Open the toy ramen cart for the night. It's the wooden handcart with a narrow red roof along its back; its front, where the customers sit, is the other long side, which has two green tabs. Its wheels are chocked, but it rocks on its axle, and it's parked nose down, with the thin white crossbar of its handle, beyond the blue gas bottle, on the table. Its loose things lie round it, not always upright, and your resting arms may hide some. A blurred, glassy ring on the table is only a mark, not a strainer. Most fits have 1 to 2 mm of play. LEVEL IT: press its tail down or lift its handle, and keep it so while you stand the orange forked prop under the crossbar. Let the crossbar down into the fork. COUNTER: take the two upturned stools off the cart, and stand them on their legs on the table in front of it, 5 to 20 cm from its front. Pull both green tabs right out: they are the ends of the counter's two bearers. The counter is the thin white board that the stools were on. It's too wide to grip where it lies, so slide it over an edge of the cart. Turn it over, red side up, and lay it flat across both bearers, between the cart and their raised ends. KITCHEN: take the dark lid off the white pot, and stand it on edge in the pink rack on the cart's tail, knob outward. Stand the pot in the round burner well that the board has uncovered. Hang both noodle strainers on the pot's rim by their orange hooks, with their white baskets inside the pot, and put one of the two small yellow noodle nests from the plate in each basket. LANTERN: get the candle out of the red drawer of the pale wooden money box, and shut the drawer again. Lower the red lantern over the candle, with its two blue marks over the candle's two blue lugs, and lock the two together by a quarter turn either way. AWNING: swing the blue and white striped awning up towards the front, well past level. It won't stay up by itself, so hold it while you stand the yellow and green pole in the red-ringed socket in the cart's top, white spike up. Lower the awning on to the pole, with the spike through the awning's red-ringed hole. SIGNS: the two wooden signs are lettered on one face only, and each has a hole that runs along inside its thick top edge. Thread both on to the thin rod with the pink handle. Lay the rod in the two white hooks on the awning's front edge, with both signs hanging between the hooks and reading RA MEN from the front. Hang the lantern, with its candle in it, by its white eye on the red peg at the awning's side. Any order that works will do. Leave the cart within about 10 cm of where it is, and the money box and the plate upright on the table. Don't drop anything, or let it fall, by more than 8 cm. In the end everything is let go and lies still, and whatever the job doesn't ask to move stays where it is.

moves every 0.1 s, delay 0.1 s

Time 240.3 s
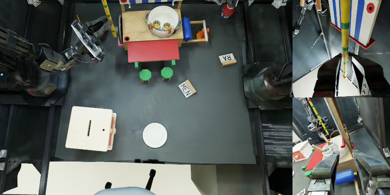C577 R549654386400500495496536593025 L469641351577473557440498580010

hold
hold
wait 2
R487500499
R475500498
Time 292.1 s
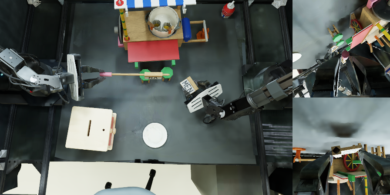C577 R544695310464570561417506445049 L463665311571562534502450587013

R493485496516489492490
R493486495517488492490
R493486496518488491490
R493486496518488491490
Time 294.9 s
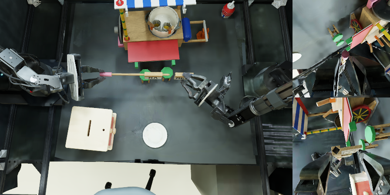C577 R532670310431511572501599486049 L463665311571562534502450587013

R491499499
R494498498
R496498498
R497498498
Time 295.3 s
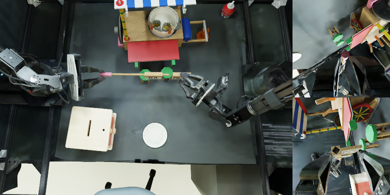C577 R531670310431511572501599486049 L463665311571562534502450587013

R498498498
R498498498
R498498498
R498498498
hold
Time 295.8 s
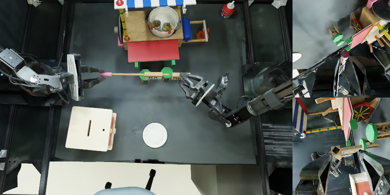C577 R530670310431511572502599486049 L463665311571562534502450587013

hold
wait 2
R500500502499499501490
R500500503
R499501504
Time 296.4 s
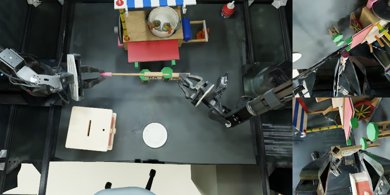C577 R530669310430511571501599486049 L463665311571562534502450587013

R498501503
R499501503
R500501502
hold
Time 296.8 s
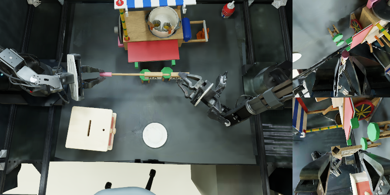C577 R529669310430511571501599486049 L463665311571562534502450587013

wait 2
R499501501
R498500501
R495500501
R492500501
R489501500
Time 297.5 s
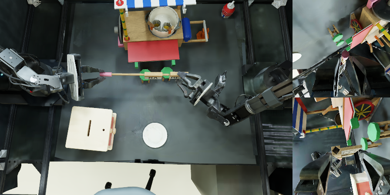C577 R528669311430511571501599485049 L463665311571562534502450587013

R487501500
R482500499
R479500500
R473500500
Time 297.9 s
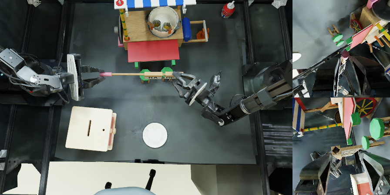C577 R523670311430511571501599485049 L463665311571562534502450587013

R469500500
R468500499
R472500500
R476499499
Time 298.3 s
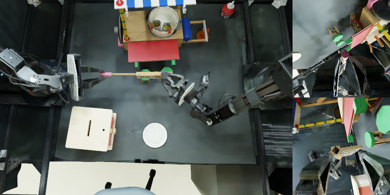C577 R512670311430511571501599485049 L463665311571562534502450587013

R485498499
R488499499
R488500499
R488499499
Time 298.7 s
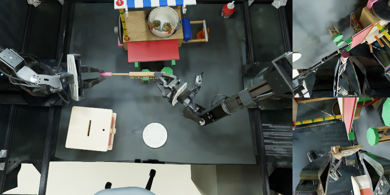C577 R507670311430511571501599485049 L463665311571562534502450587013

R489499500
R490499500
R490499500
R490499500
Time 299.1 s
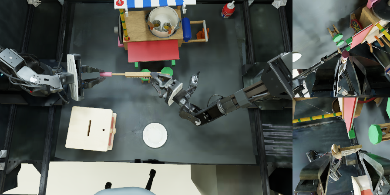C577 R504670311430511571501599485049 L463665311571562534502450587013

R493499500
R496498500
R498499500
R498499500
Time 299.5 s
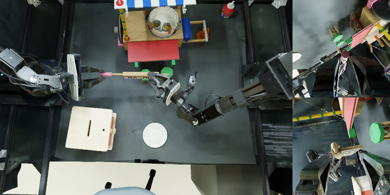C577 R502670311430511571501599485049 L463665311571562534502450587013

R498498499
R498499500
hold
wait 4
R500500499499500500514
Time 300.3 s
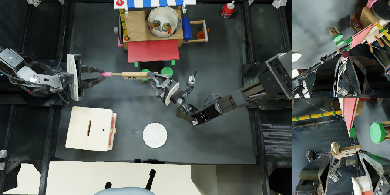C577 R502670311430511571501599485049 L463665311571562534502450587013

R500500499499500500512
R500499500500500500509
hold
hold
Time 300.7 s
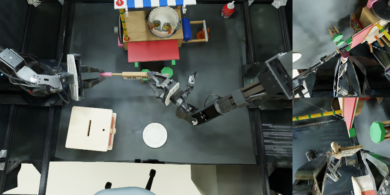C577 R502670311430512571502599485059 L463665311571562534502450587013

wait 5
R508498493
R515497486
R520496480
R521496476
R515498484
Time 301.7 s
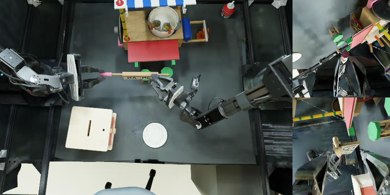C577 R506669307431512571501599485059 L463665311571562534502450587013

R508499492
R504500497 L503488508505500500490
R503499498 L505474516510500500490
R502500498 L508464521513499500490
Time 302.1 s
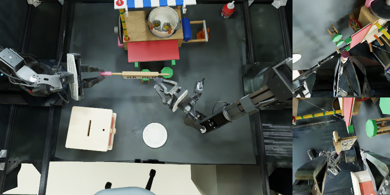C577 R509669305431511571501599485059 L464662313571560537504445583013

R508486510503499498500 L509454525515497500490
R513472523506498496500 L510446527516497499490
R516463533507499495500 L510441529517497499490
R517462539508500495500 L511439530518497499490
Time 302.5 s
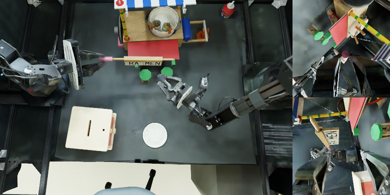C577 R512663308430510570505599490059 L467648320570553548503431572013

R517463539509499494500 L511439532519497499490
R516464537509498494500 L512439532520498499490
R516464537509499494500 L512444534521498499490
R517465537509499494500 L512450535521498499490
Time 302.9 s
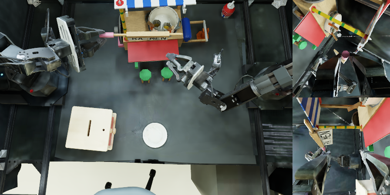C577 R519646322429507570512599502059 L471626332568538562501414551013

R514472531507499495500 L511467529519498499490
R510480524505499496500 L509480522515499499490
R506486517505499496500 L507488515512500500490
R503490513504499496500 L505492512510500501490
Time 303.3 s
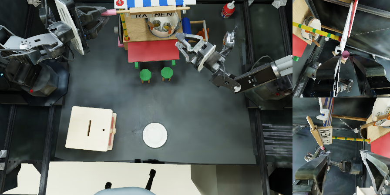C577 R524636331429505570516598509059 L474618341567525570499406535013

R502493511503500497500 L504496510508500501490
R501496509503500497500 L503498508507500501490
R500499506 L502499506505500501490
R498502503 L501503503
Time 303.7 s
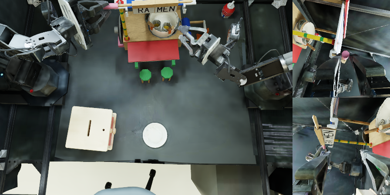C577 R525633334428505570517598511059 L475617343567521571499404529013

R497504502 L501506501
R497504502 L500509501
R497504501 L500510500
R497504502 L500507500
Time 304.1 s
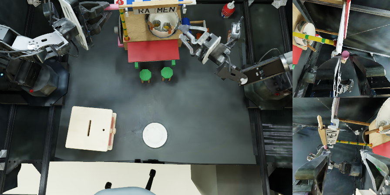C577 R526633334428505570517598511059 L475619344567520572499404528013

R497504501 L501505500
R498503501 L501502500
R498502500
hold
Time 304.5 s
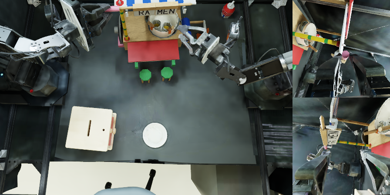C577 R525634335428505570519597512059 L475620343567520572500404528013

hold
hold
hold
hold
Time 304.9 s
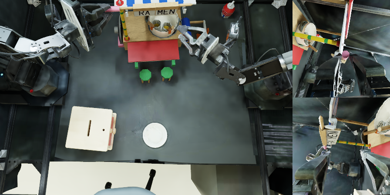C577 R525634335428505570519597512059 L475620343567520571500404527013

hold
L500503500
L500506500
L500508499
L500508499
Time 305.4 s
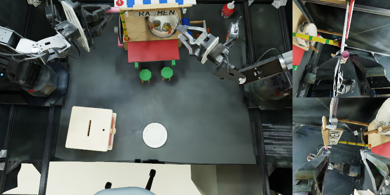C577 R525634335428505570519597512059 L475622343567520572500404527013

L500505499
L500504499
L500505498
L500504498
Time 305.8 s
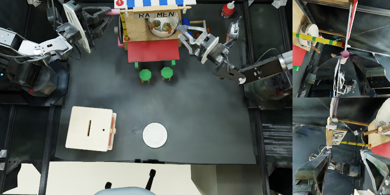C577 R525634335428505570519597512059 L475624344567520572500404527013

L500501498
L500501499
hold
hold
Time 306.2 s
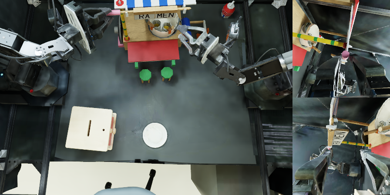C577 R525634335428505570519597512059 L475624344567520572500404527013

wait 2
L500499499501500500514
L500499500500500500509
L500499500500500500506
hold
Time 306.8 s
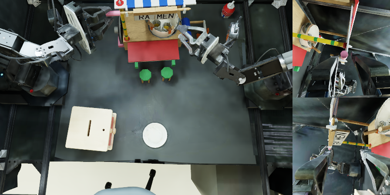C577 R525634335428505570519597512059 L475624343566520572500404526022

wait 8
R512509502496507502500 L493498492
R524516505492514503500 L486495483
R530523505489517504500 L481494477
R531524507487517504500 L478496477
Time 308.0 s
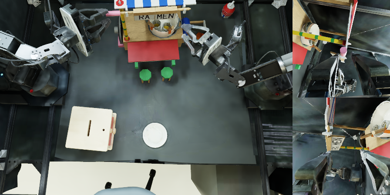C577 R530636336436507577516599504059 L473623340566520572500404526022

R531523510487517504500 L485499486
R530522511487517505500 L493501494
R529522511487517506500 L496502501
R528521512487517506500 L498502501
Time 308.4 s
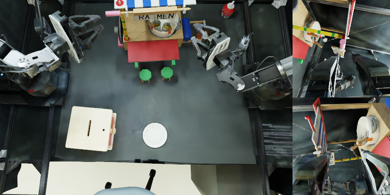C577 R541643341455518588505598483059 L468622335567520572500404527022

R527519512488516507500 L498502501
R527518513488516507500 L498502501
R527517514488517508500 L499502501
R528516514488517508500
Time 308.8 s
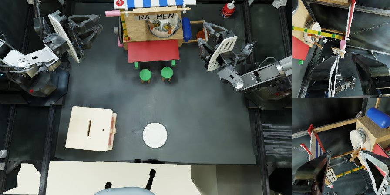C577 R548648344468526591492595470059 L468622335566520572500404527022

R527514513488517509500
R527513513489517510500
R527513513489518510500
R525513512489517510500
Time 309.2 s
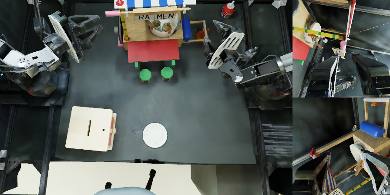C577 R556653348483536592474588460059 L468622335566520572500404526022

R524512511490517511500
R523512510490517511500
R523512509490517511500
R522512508490517512500
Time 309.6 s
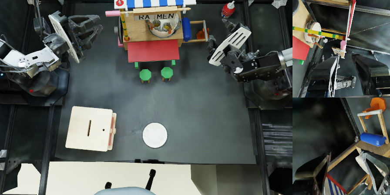C577 R564657351497546589453578458059 L468622335567520572500404526022

R520511508491517512500
R520511507491518512500
R519510507492518513500
R517510506492518513500
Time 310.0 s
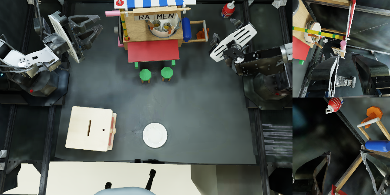C577 R571660354508555583434565463059 L468622335567520572500404526022

R516510505492518513500
R515510505492518513500
R514509505493518514500
R514509505493518514500
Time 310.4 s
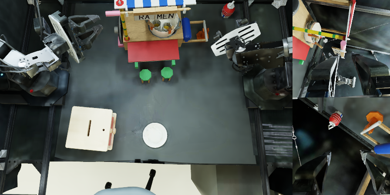C577 R577663357517565574416549476059 L468622335567520572500404526022

R513509505494518514500
R512509504494518514500
R511508504494518513500
R510508503494518513500
